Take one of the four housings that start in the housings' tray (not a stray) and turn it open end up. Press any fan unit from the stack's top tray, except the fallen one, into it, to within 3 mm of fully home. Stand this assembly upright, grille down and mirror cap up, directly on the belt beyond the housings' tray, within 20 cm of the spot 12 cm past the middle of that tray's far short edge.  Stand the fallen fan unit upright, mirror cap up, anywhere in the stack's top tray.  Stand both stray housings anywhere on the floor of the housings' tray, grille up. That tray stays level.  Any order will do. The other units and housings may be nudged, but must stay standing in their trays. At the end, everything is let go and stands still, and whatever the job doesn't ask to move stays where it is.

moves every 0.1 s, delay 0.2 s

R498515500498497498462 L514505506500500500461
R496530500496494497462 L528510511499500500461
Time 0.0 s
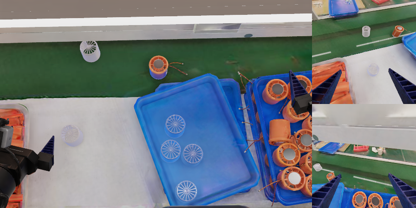C574 R583692324471527592595501530104e609702204 L427728295520561577597498477104e412698179

R493548500490488493475 L547513517499501500474
R491557500487482490494 L555515521499500500493
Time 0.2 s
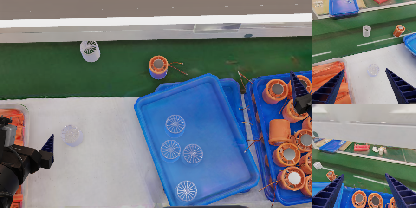C574 R582695325468529590594499533082e609702204 L430730296519562576597498478082e413700181

R492550500484478488500 L563515521
R494541500482477487500 L563514520499501499500
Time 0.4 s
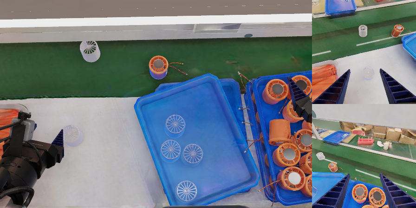C574 R580706324461538584590497543067e612699206 L438733299517563576598499479066e417706186

R496525501484476486500 L563514516497500500500
R496519500484477487500 L564512514497500500500
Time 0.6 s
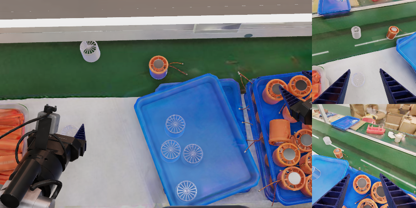C574 R578716324452551571581496558067e617694212 L450737303517563576598499479066e424712193

R497511502487482489500 L566509511497500500500e530513535
R497508502489486492500 L566508508496500500500e526508537
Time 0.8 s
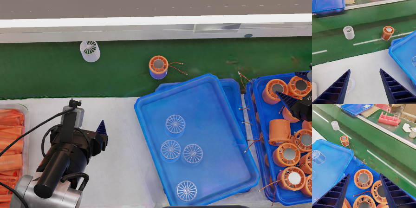C574 R577721323445566551566497575067e621686225 L465740307515565574598499480066e434718201

R499505501494492496500 L567505504496500501500
R500501501 L566504501496500501500
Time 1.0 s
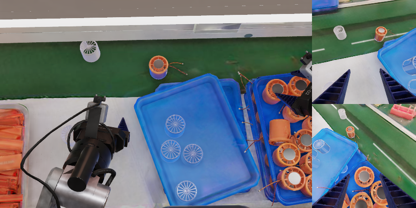C574 R576723323445573539557499582067e621682233 L478742308514567573598499482066e441720208

L566502498495500501500e535499536
Re500500499 L539501498497500501500e510497531
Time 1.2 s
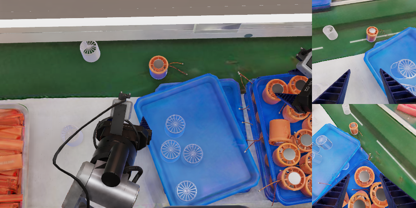C574 R576723324445574537556500583067e621681236 L488743309513569571598499483066e447721212

Re500500499 L513498501e494497519
Re500500499 Le488498512
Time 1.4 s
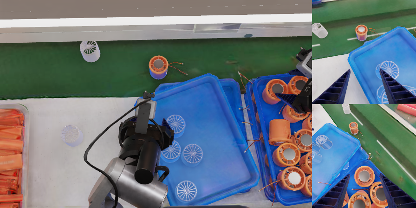C574 R576723324445575537555500583067e621681236 L501743308513571569599499483066e453720219

L525499499498499501500
Re500500499 L525500499e513495521
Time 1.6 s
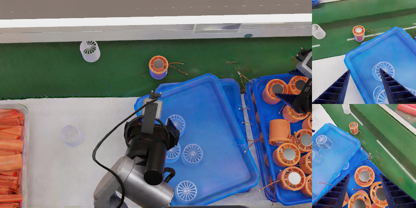C574 R576723324445575537555500583067e621681236 L501743308512571569599499483066e452720222

L529499498498501500500e510494523
Re500500499 L511501500e500495518
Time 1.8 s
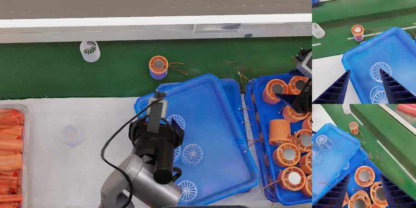C574 R576723324445575537555500583067e621681236 L505743307511573568599499484066e454719225

L521498499499500501500
L512500500
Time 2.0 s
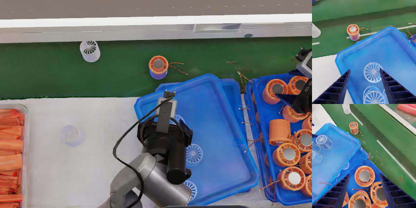C574 R576723324445575537555500583067e621681236 L510743307511574567599499485066e456718229

L508499499e502497507
Le496499505
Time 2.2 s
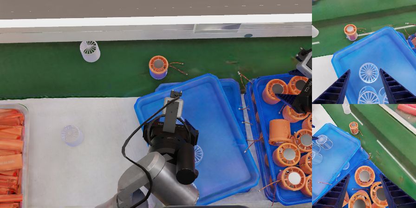C574 R576723324445575537555500583067e621681236 L514743307510574566599500485066e457717232

hold
hold
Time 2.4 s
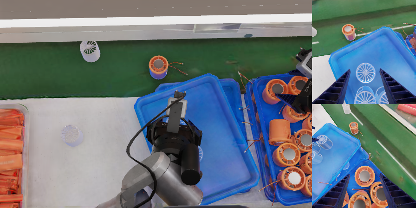C574 R576723324445575537555500583067e621681236 L513743307510574566599500485066e458717232

hold
R500509500 L501511500
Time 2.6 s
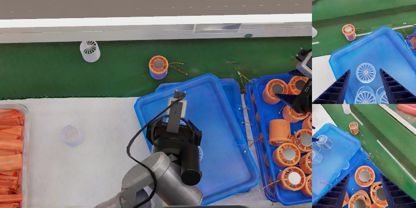C574 R576723324445575537555500583067e621681236 L514743307510574566599500485066e458717233

R500518500 L501523500
R500524500 L499533498e483499503
R500524500 L499534498e481498507
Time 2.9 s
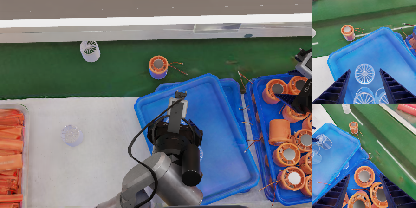C574 R576726324445575537555500583067e620682236 L514747307510574567599500485066e456717232

R500518500 L500524500
R500513499 L500517500
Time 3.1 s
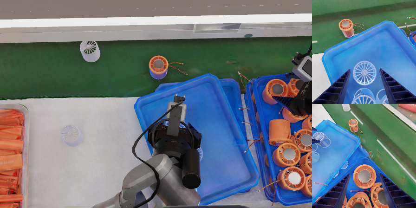C574 R576730324445575537555500583067e620684235 L514752306510574566599500485066e454717232

R500506500500501500471 L499509500500501500472e493498506
R500503500500501500471 L498504499499500500472e493497506
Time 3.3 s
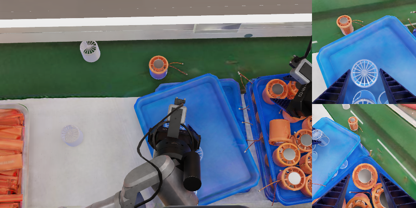C574 R576733324445575537555500583067e619685235 L515756307510574567599500485066e452717233

R500501501501500500483 L500499501500500500483
R500501500500500500485 L501500500500500500485
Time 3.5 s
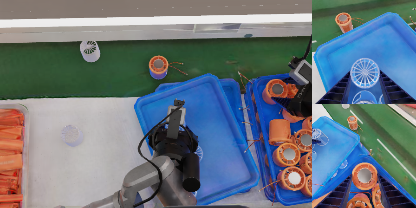C574 R576734324445575537556500583055e619685235 L514758306510574566599500484055e451717234

R500501500500500500485 L500500500500500500485
R500501500500500500485 L500500500500500500485
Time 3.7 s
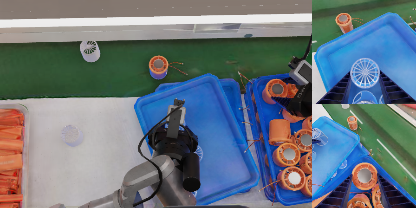C574 R576734324445575537556500583054e619685235 L514758306510574566599500484054e450716235

R500488498 L500488501
R500476497 L500476501
R501469498 L501465501
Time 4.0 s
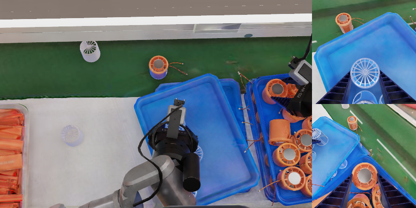C574 R576734323445575537556500583054e619685234 L514757306510575566599501484054e450716235

R500471498 L501462500e500490523
R500482499 L502466501e499488525
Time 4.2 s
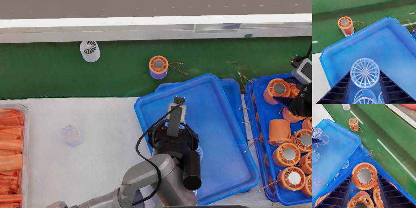C574 R576727322445575537556500583054e621683234 L514750306510575566599501485054e451715238

R500493501 L500471503
L500485501
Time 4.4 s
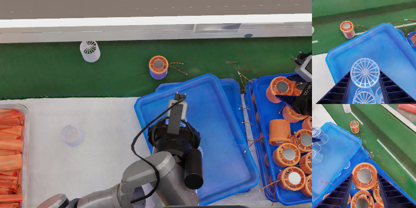C574 R576724322445575537556500583054e621681235 L514745306510575566599500485054e452714241

L501494501
hold
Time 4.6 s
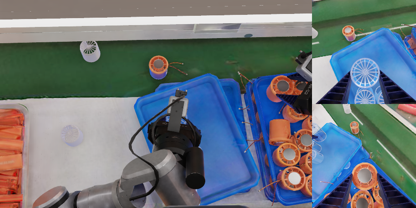C574 R576723322445575537556500583054e621681235 L514740307510574566599500485054e452712244

hold
hold
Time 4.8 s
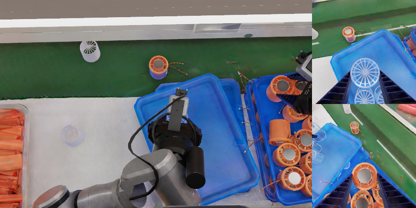C574 R576723322445575537556500583054e621681235 L514739307510574566599500484054e452712244

L499498500497499492490
L499496500494497484490
L495494501490494477490
L496492501488494472490e470501491
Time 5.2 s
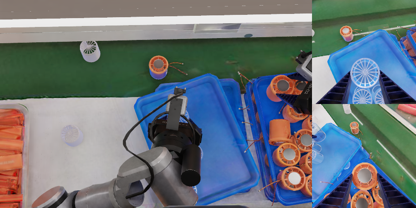C574 R576723322445575537556500583054e621681235 L515738307518576563598489486054e450713242

L494491503488493470490e465499490
L493491504489493471490
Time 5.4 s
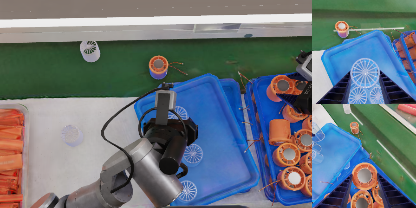C574 R576723322445575537556500583054e621681235 L515737306528577558596473490054e447714241

L493492503488493471490
L493492503487493471490
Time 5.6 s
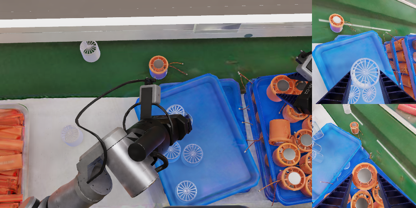C574 R576723322445575537556500583054e621681235 L515735306542574552588452497054e440714238

L492493503487492471490
L493493503487492471490e486502478
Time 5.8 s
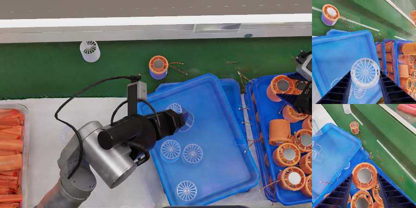C574 R576723322445575537556500583054e621681235 L514732307559567546572431508054e437715232

R488493496500501506490 L494494503487493471490e487501480
R476487492499501512490 L492495504487493472490
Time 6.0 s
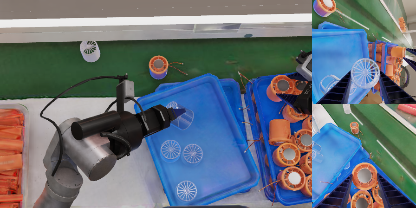C574 R576723322445575537556500583054e621681235 L514730307568559544559421516054e435716229

R463480488499501518490 L492495503487493472490
R455475487498502521490 L494494503487493471490
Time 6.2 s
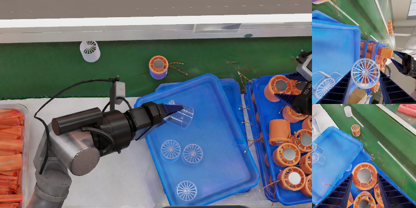C574 R573721321441572537556503583054e621682234 L513728307577548541541412526054e433716225

R452473485498503523490 L494495503486493471490e503503484
R451473485499503523490 L493496503486494471490e502502486
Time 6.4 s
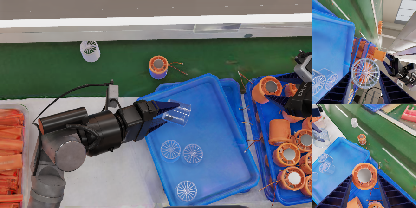C574 R562715318430560537556515582054e620686232 L512725308586531541515409537054e435718220

R451474484499502523490 L493497502487494472490
R451472484498502523490 L494496502486493471490
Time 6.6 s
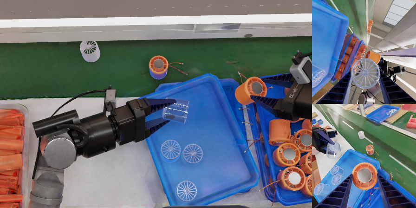C574 R554711316423551539555522580054e618690230 L512723308589520542499411545054e436718218

R453474485498502523490 L495495502486494471490
R454476485499502522490 L495495502487494471490e511502491
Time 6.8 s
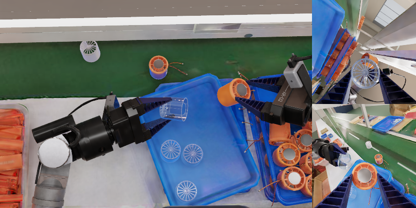C574 R544705314416538539552532579054e614695227 L511721309590505544479418552054e439719215

R464492490499501514490 L496497502489495477490e503501493
R473506494499500506490 L498503499491497484490
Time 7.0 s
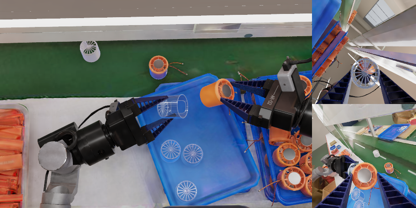C574 R532698311411521541546543578054e609701224 L509718310586485550455433559054e443720213

R486507497 L499500499496498491490
R494502498 L499502499498500497490
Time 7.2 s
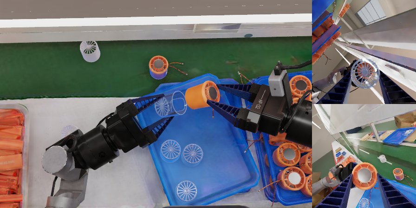C574 R528699310411517541544545578054e606704222 L509718310583481552448441562054e444720212

Le495499500
hold
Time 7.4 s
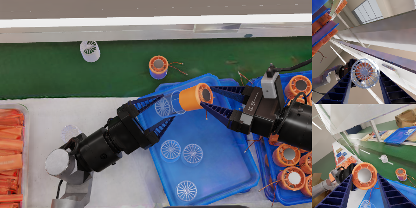C574 R526700309410517541544546577054e605705222 L509718310582478553444445563054e445721211

hold
hold
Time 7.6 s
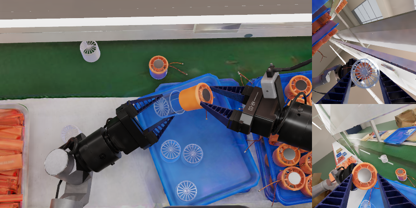C574 R526700309410517541544546577054e605705222 L508718310582478553444446563054e445721211

hold
hold
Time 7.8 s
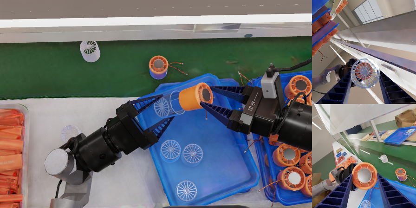C574 R526700309410516541544546577054e605705222 L509719310582478553445446563054e444721211

R497500499
R495501498
R493501498
R496501498
